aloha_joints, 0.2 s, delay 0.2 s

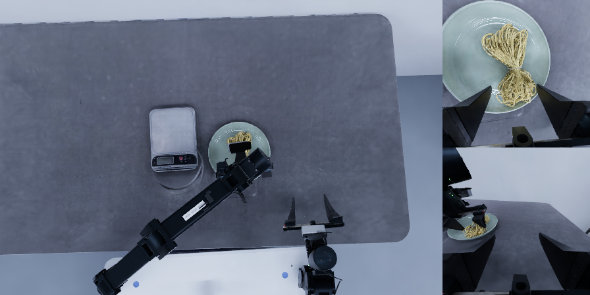R joints -1 2 2 -14 -3 -3, 236 -300 114, 97 4 -25, 6 -100 4, 88. L joints -54 142 133 -63 -7 -57, 347 -122 41, 24 -16 -96, 7 -98 18, 88. Camera 228 -41 1341, 14 0 -99, -3 -100 0
[-0.948, 2.481, 2.319, -1.101, -0.122, -0.996, 1.00, -0.024, 0.033, 0.030, -0.248, -0.057, -0.055, 1.00]

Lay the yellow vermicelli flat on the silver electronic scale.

[-0.948, 2.494, 2.306, -1.074, -0.117, -0.980, 0.92, -0.024, 0.033, 0.030, -0.248, -0.057, -0.055, 1.00]
